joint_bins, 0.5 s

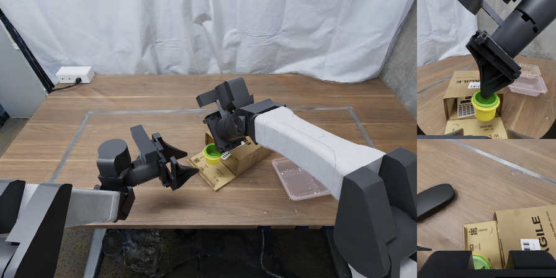R joints 27 118 101 -32 -3 -3, 466 -7 116, 57 34 -75, 52 -86 0, 9. L joints -5 105 44 53 54 6, 417 78 113, 51 -86 -8, -86 -51 0, 62. Camera 9 21 638, 69 1 -73, 0 -100 -1

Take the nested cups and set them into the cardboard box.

128 129 129 127 127 128 10 113 142 143 132 114 122 255
